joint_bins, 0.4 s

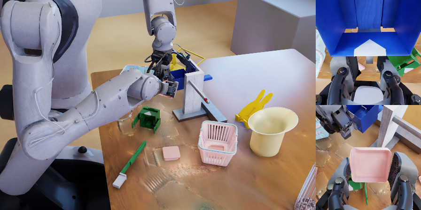R joints -86 -63 64 -120 -64 -24 44, 354 -1 189, 43 75 -50, 87 -50 0, 63. L joints 149 82 -118 -104 -109 28 1, 343 130 119, 3 1 -100, 31 -95 0, 26. Camera 282 -989 822, 3 81 -59, 100 -3 0

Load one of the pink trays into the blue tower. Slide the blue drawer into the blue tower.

128 128 128 128 128 128 128 95 83 108 134 84 146 124 136 140
